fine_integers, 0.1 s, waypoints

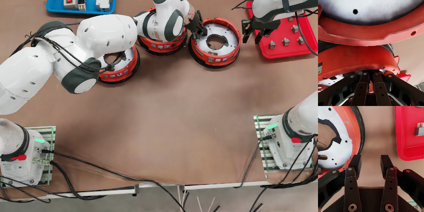R 379 -423 105, -10 3 -99, -13 -99 -2, 38. L 470 -240 50, 13 -55 -83, 96 -13 24, 0. Camera -249 8 1085, 34 -2 -94, -7 -100 0
37887,-42276,10454,-31066,1942,1607,3774,46952,-24046,5045,20038,16308,-3458,25

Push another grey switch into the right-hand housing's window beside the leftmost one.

39023,-50667,8549,-31361,934,1539,3813,46056,-22631,2555,20466,16560,-3478,10
